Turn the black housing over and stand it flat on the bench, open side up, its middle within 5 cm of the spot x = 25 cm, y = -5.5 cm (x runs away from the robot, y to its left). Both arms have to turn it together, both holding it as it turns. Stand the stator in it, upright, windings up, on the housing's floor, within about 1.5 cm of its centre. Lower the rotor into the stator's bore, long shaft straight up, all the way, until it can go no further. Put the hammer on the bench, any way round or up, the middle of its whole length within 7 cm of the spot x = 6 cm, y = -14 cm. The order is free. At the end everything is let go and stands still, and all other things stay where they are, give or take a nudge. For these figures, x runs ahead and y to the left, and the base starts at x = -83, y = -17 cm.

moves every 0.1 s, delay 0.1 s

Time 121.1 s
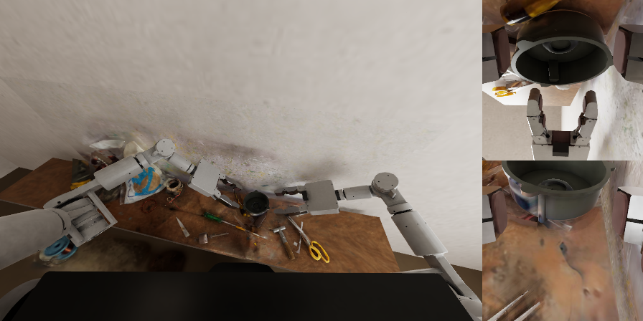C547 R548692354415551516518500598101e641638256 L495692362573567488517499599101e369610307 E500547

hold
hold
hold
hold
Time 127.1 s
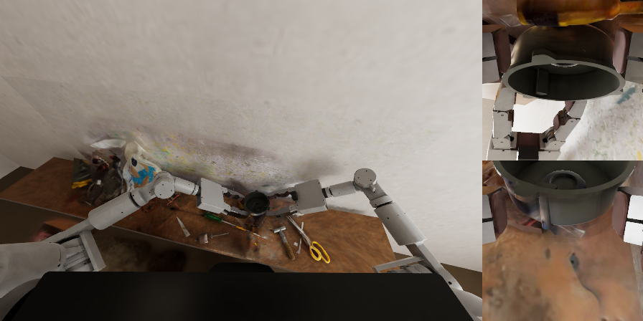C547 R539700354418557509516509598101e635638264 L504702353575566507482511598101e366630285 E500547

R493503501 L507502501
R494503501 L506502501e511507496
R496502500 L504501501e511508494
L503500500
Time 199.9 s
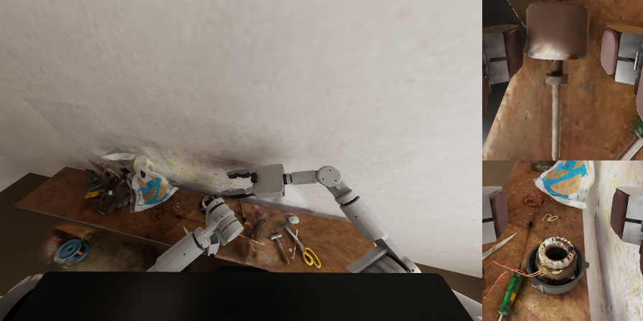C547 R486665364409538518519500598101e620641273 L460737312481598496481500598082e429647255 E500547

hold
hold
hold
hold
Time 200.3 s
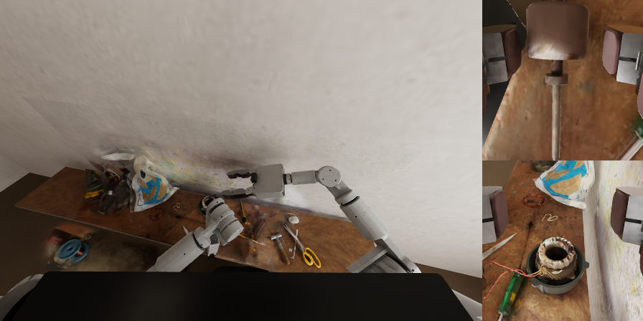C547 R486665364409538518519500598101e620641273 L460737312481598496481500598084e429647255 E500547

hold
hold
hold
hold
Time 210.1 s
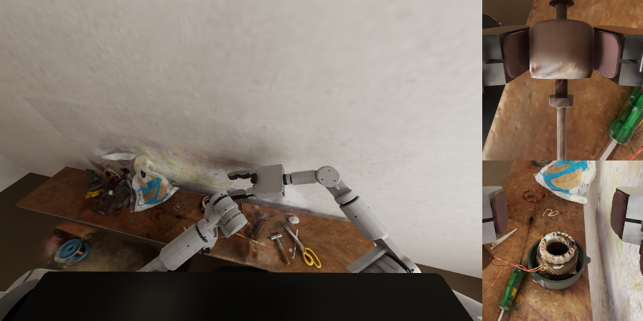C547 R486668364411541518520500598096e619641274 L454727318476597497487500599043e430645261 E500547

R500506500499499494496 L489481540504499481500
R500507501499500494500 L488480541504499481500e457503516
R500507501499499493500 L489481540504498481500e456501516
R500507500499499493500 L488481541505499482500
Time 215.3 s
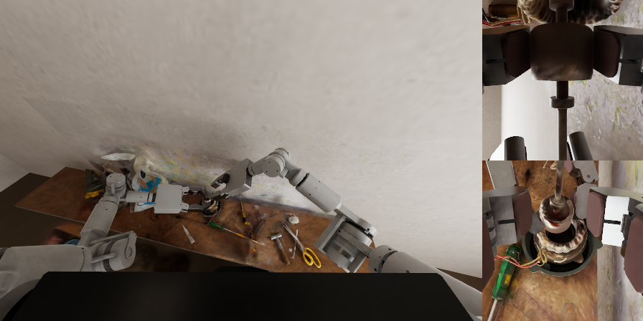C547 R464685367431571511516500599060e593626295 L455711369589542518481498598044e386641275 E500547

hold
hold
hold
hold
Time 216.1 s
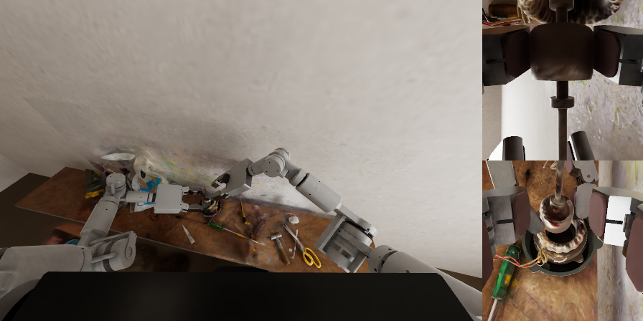C547 R464685367431571511516500599062e593626295 L455711369589542518481498598044e386641275 E500547

hold
hold
hold
hold
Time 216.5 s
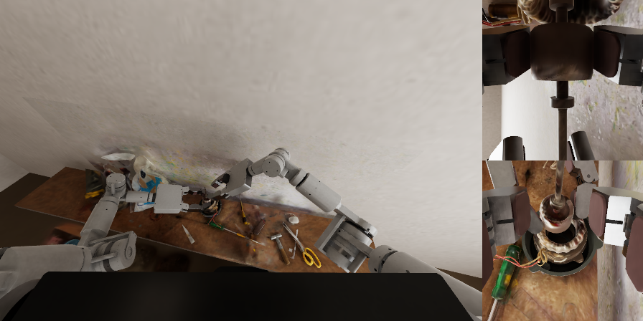C547 R464685367431571511516500599061e593626295 L455711369589542518481498598044e386641275 E500547

hold
hold
hold
hold
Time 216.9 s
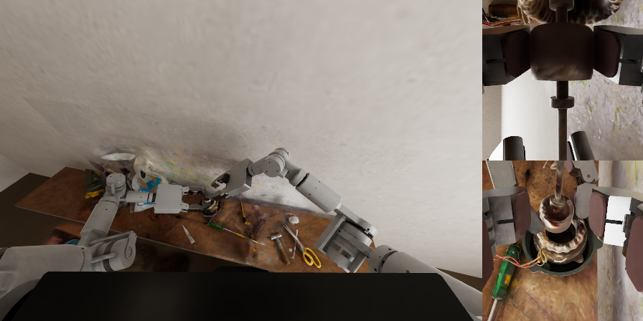C547 R464685367431571511516500599060e593626295 L455711369589542518481498598044e386641275 E500547

hold
hold
hold
hold
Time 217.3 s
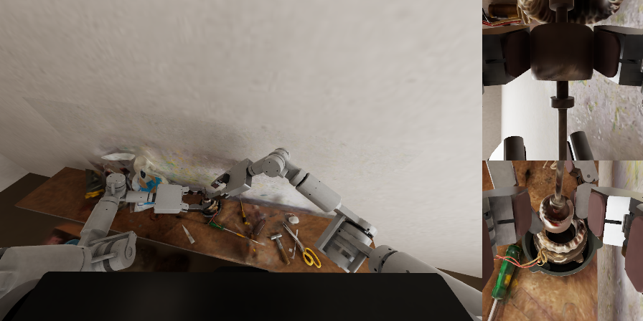C547 R464685367431571511516500599060e593626295 L455711369589542518481498598044e386641275 E500547

hold
hold
hold
hold
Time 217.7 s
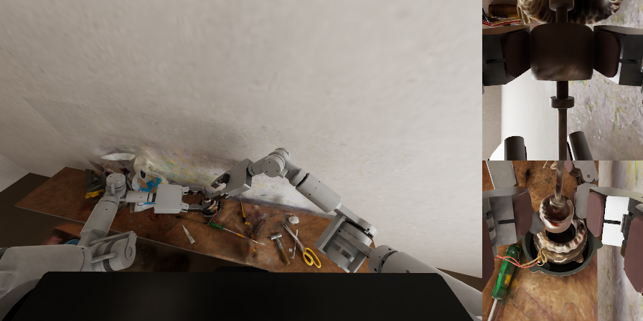C547 R464685367431571511516500599060e593626295 L455711369589542518481498598044e386641275 E500547

hold
hold
hold
hold
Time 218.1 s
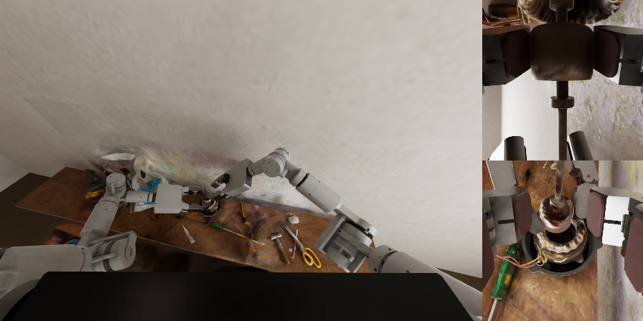C547 R464685367431571511516500599061e593626295 L455711369589542518481498598044e386641275 E500547

hold
hold
hold
hold
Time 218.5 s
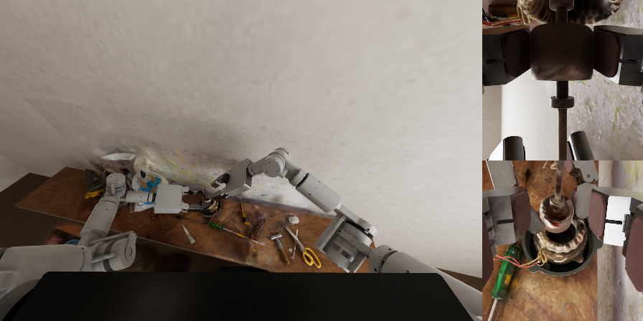C547 R464685367431571511516500599062e593626295 L455711369589542518481498598044e386641275 E500547

hold
hold
hold
hold
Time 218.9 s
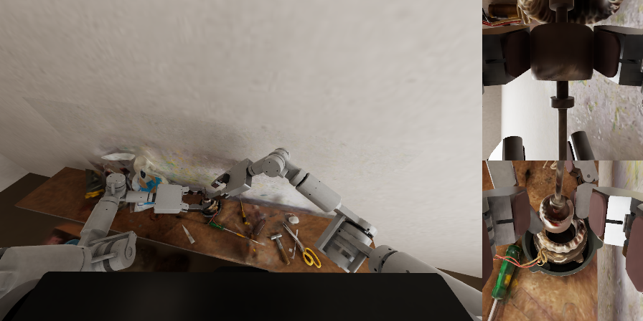C547 R464685367431571511516500599062e593626295 L455711369589542518481498598044e386641275 E500547

hold
hold
hold
hold
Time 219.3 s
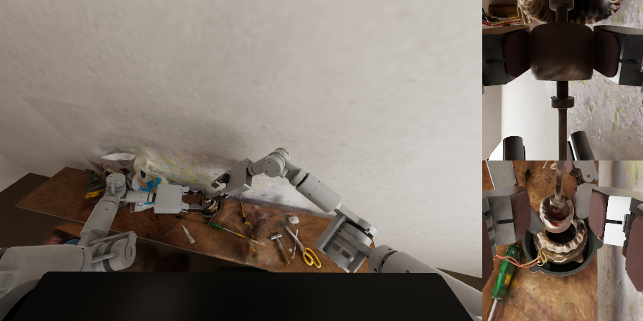C547 R464685367431571511516500599060e593626295 L455711369589542518481498598044e386641275 E500547

hold
hold
hold
hold
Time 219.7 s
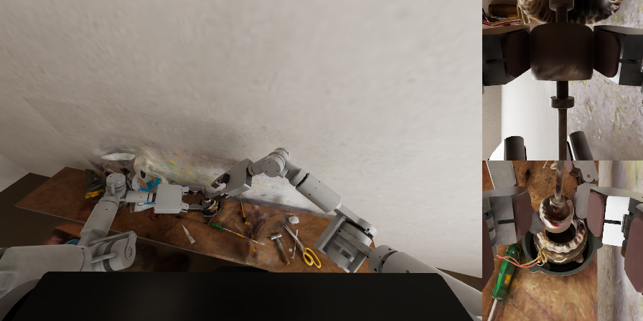C547 R464685367431571511516500599060e593626295 L455711369589542518481498598044e386641275 E500547

hold
hold
hold
hold
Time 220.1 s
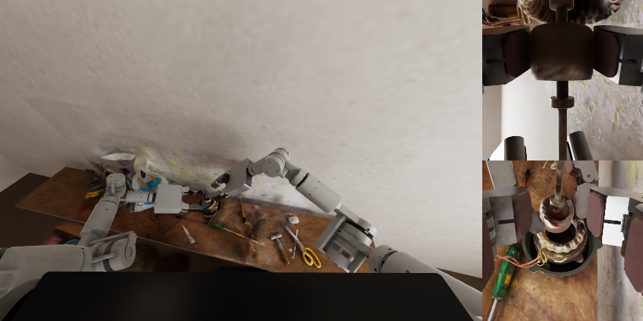C547 R464685367431571511516500599060e593626295 L455711369589542518481498598044e386641275 E500547

hold
hold
hold
hold
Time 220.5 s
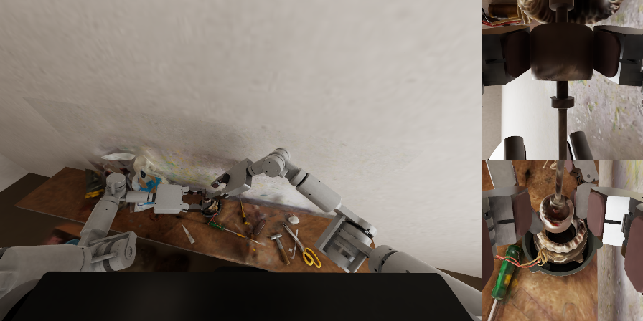C547 R464685367431571511516500599061e593626295 L455711369589542518481498598044e386641275 E500547

hold
hold
hold
hold
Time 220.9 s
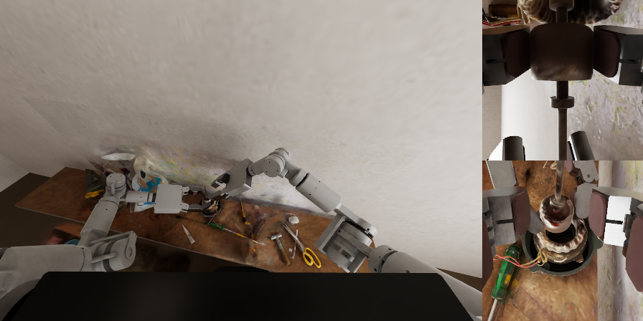C547 R464685367431571511516500599062e593626295 L455711369589542518481498598044e386641275 E500547

hold
hold
hold
hold
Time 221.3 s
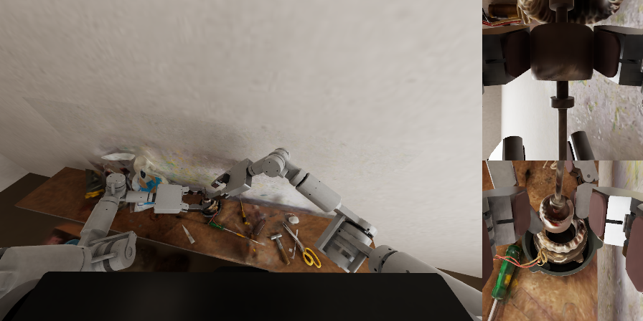C547 R464685367431571511516500599062e593626295 L455711369589542518481498598044e386641275 E500547

hold
hold
hold
hold
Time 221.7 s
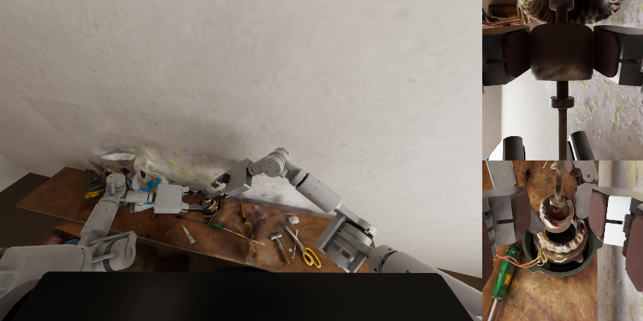C547 R464685367431571511516500599060e593626295 L455711369589542518481498598044e386641275 E500547

hold
hold
hold
hold
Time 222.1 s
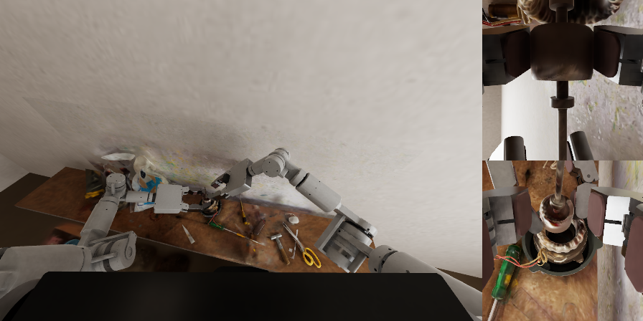C547 R464685367431571511516500599059e593626295 L455711369589542518481498598044e386641275 E500547

hold
hold
hold
hold
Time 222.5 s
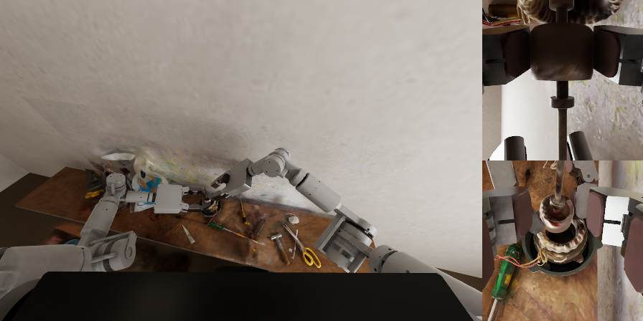C547 R464685367431571511516500599060e593626295 L455711369589542518481498598044e386641275 E500547

hold
hold
hold
hold
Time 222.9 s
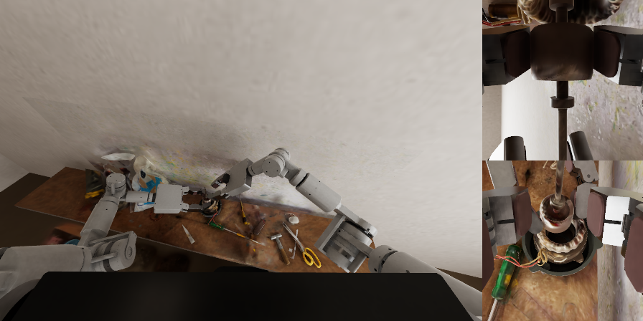C547 R464685367431571511516500599061e593626295 L455711369589542518481498598044e386641275 E500547

hold
hold
hold
hold
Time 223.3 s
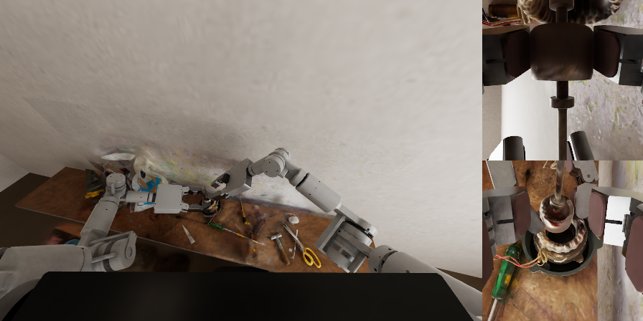C547 R464685367431571511516500599062e593626295 L455711369589542518481498598044e386641275 E500547

hold
hold
hold
hold
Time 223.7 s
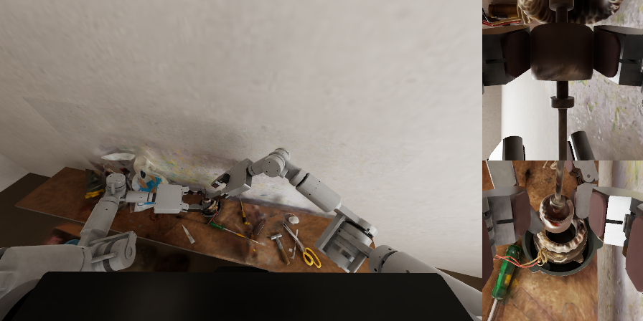C547 R464685367431571511516500599062e593626295 L455711369589542518481498598044e386641275 E500547

hold
hold
hold
hold
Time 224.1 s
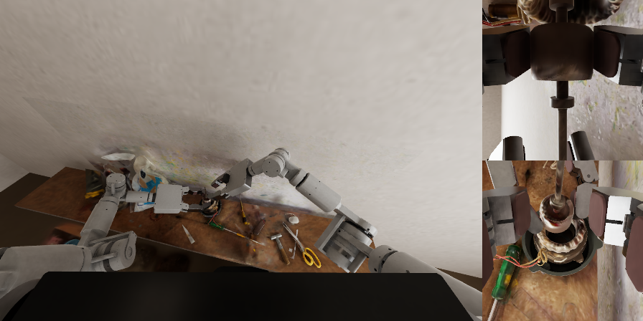C547 R464685367431571511516500599061e593626295 L455711369589542518481498598044e386641275 E500547

hold
hold
hold
hold
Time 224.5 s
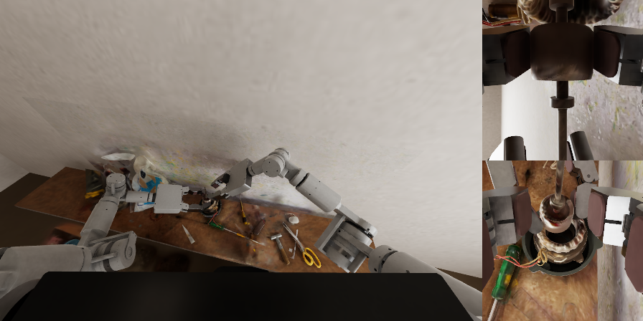C547 R464685367431571511516500599059e593626295 L455711369589542518481498598044e386641275 E500547

hold
hold
hold
hold
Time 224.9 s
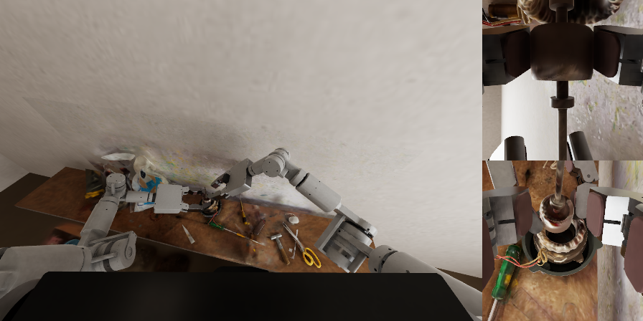C547 R464685367431571511516500599060e593626295 L455711369589542518481498598044e386641275 E500547

hold
hold
hold
hold
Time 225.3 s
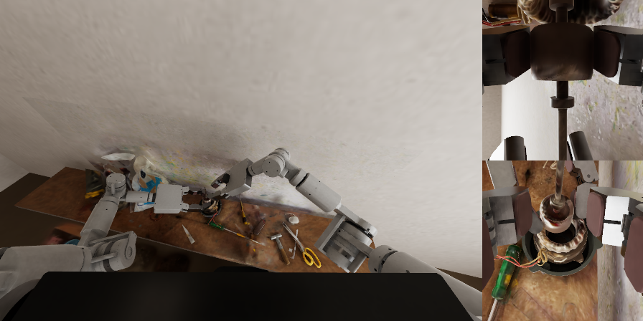C547 R464685367431571511516500599061e593626295 L455711369589542518481498598044e386641275 E500547

R495501501500500500474
R491504501500500500474
R487506500500500500508
R484506500
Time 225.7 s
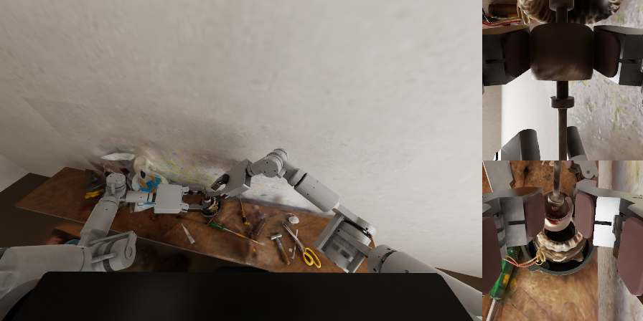C547 R463688368431572511516500599035e591625296 L455711369589542518481498598044e386641275 E500547

R484507501e493492505
R484507501500500500506e494491506
R490505502
R492503501
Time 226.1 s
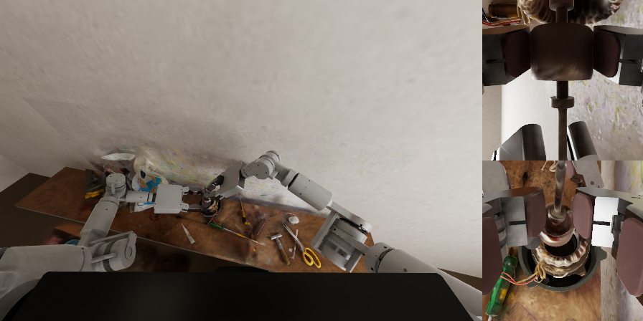C547 R457690368431572511516500599033e588623297 L455711369589542518481498598044e386641275 E500547

R495501501500500500485
R497501500500500500481
R498501500e505495506
R498501500500500500510e506494507
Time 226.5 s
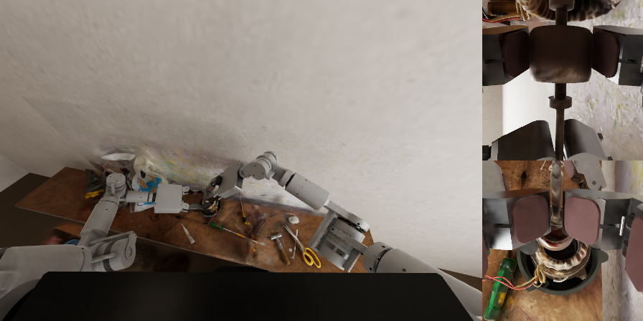C547 R455692368432572511517500599012e586622297 L455711369589541518481497598044e386641275 E500547

R500501501
R499501500
R499501501500500500505
R499501500
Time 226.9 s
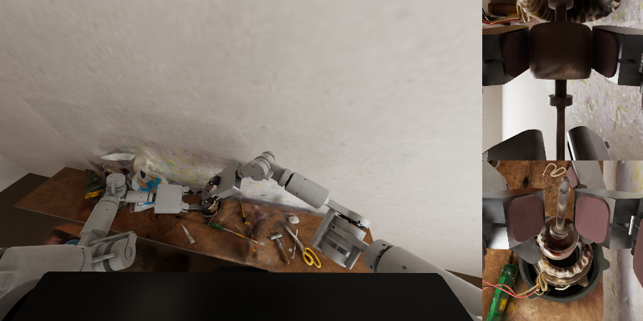C547 R453691368431572511516500599014e587621299 L455711368589542518481497598044e386641275 E500547

Re504495505
Re505494506
hold
hold
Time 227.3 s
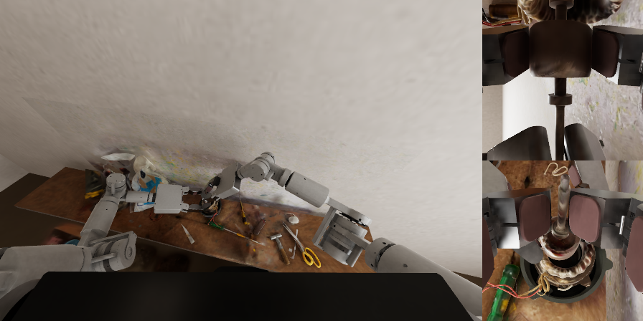C547 R453692368431572511516500599016e588620300 L455711368589542518481497598044e386641275 E500547

hold
hold
hold
hold
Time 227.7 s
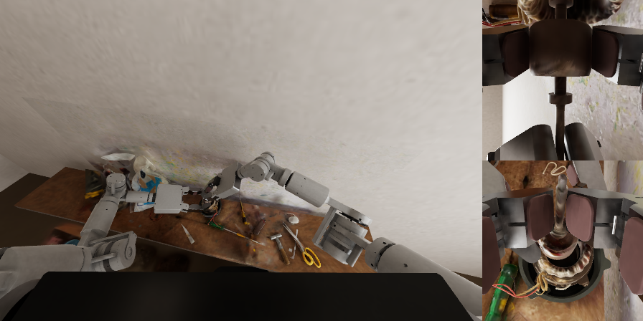C547 R453692368431572511516500599015e588620300 L455711368589542518481497598044e386641275 E500547

hold
hold
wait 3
L499499500501500500540
L497499500500500500540
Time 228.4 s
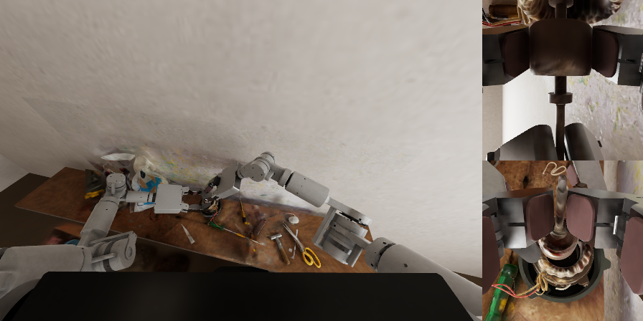C547 R453692368431572511516500599016e588620300 L455711369589542518481497598056e386641275 E500547

L496498499500500500534
L495498499500500500522
L492498498499500503508
L489498498499500506500
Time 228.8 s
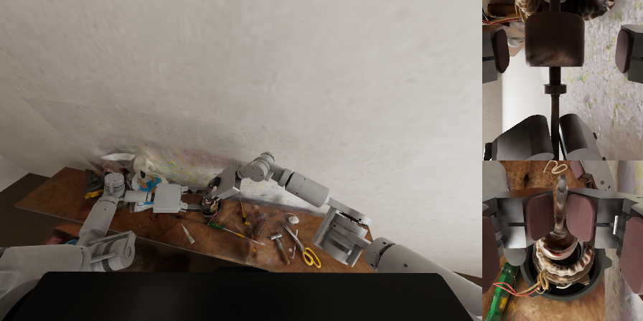C547 R453692367432572511516500599016e588620300 L453710369589542519481497598102e385641275 E500547

L481499495497500514500
L474500492494499521500
L474498493495499522500
L477498494496499520500
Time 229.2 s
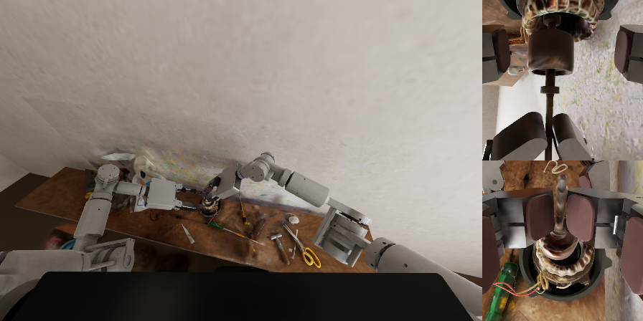C547 R453692367432572511516500599016e588620300 L443709368576563517479499598102e386643272 E500547

L483498496497500514500
L490498498498500509500
L495499499499500505500
hold
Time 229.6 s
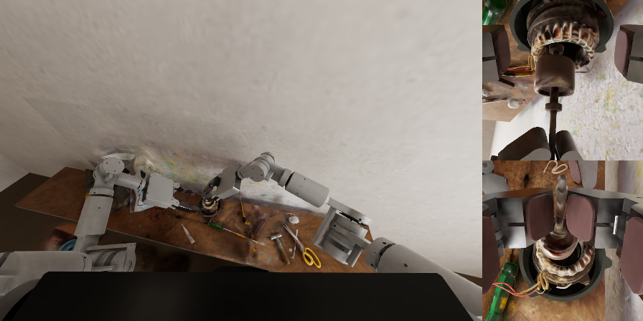C547 R453692367432572511516500599016e588620300 L436710365563576514478500598102e387643272 E500547

hold
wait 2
R501500502
R501501504500500501500
R502502505501500502500
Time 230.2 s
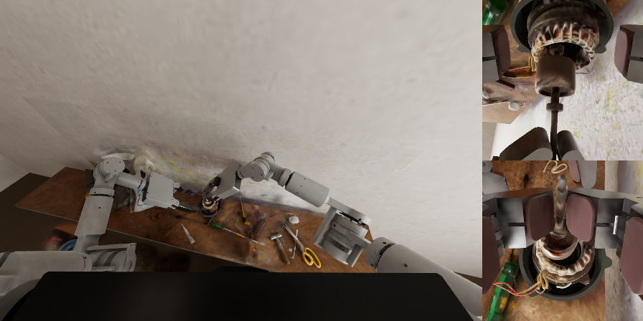C547 R453693368431572511516500599016e588620300 L436709365562577514479499598102e387643272 E500547

R504502505
R503506504500500501500
R501509502
R500509500e505498502
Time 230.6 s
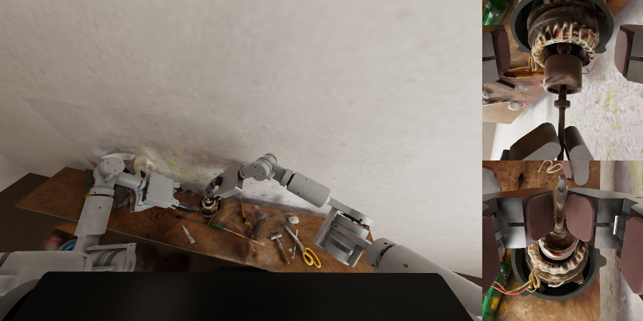C547 R455695370430571512516500599015e589620300 L436709365562577514479499598102e387643272 E500547

R500509500e505497503
R502506501
R501503500
hold
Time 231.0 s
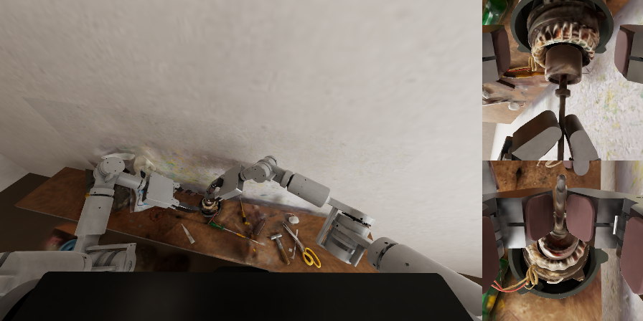C547 R455698370430571512516500599015e590620300 L436709365562577514479499598102e387643272 E500547

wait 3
R498500499
R496501499
R496504499
R496506499
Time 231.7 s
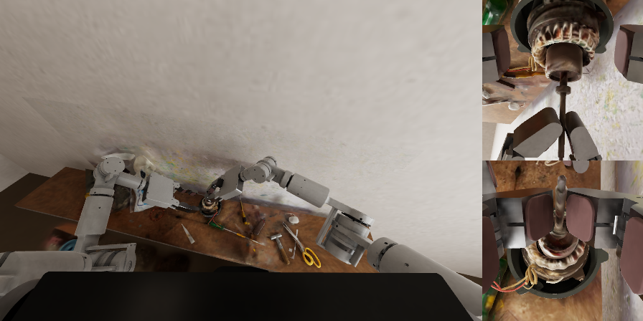C547 R455699371430571512517500599015e590620300 L436709365562577514479499598102e387643272 E500547

R498506499
R500505499e504497503
R500503500e505497504
hold
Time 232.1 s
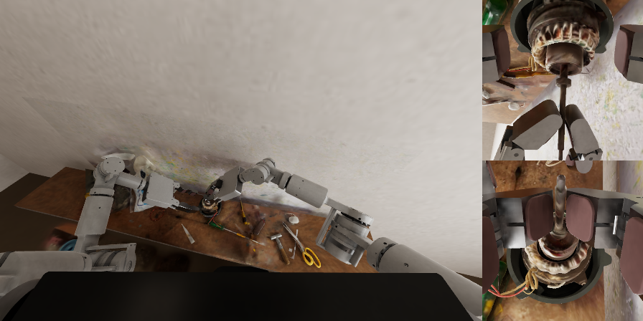C547 R453701370430570512516500599015e590620300 L436709365562577514479499598102e387643272 E500547

hold
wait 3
R500500499
R499500498
R500502498
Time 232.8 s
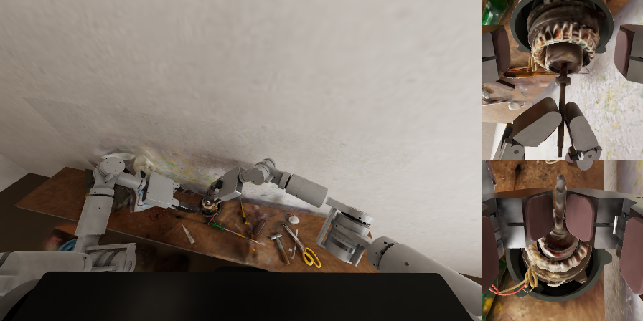C547 R454701370430571512516499599015e590619301 L436709365562577514479499598102e387643272 E500547

R501504499
R502504500
R502504500e506498503
R502505499e505497503
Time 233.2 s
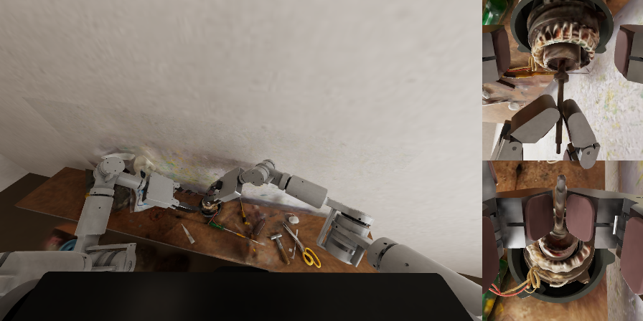C547 R453702369430570512516500599015e590620301 L436709365562577514479499598102e387643272 E500547

R501506500
R500505500
R500504500
R500502499
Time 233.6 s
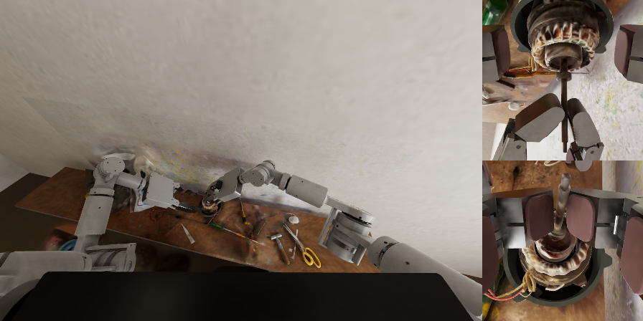C547 R453703371429569513517499599015e591619301 L436709365562577514479499598102e387643272 E500547

hold
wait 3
R500498500
R500496501
R499494501
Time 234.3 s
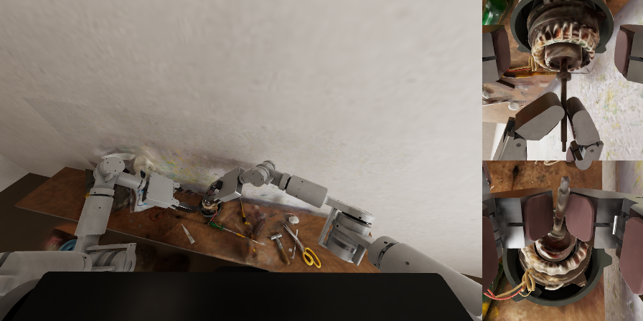C547 R453703371429569512516499599015e591619301 L436709365562577514479499598102e387643272 E500547

R499492501
R499492501
R499492500
R499494501
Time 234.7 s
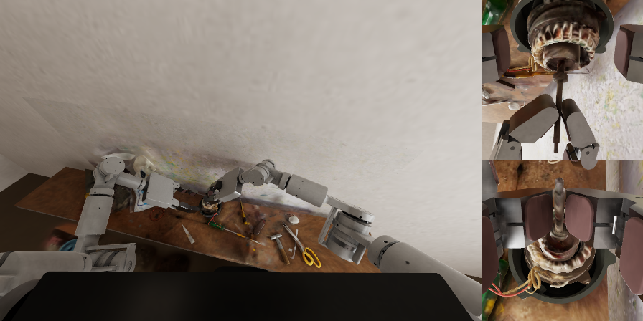C547 R453702369430570511516500599015e591618302 L436709365562577514479499598102e387643272 E500547

R499495501
R499497500
R499498500e503497503
Re504497503
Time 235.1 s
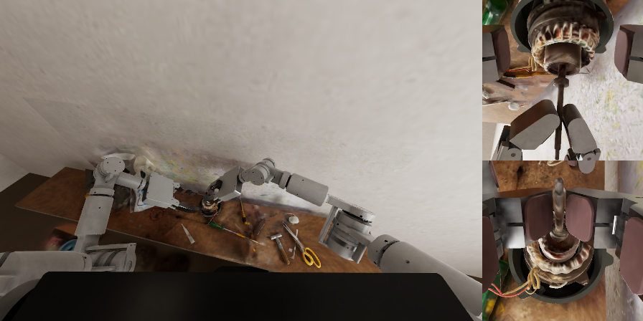C547 R453701369430571511516500599015e591618302 L436709365562577514479499598102e387643272 E500547

hold
hold
hold
R500500500500500501500
R501500500
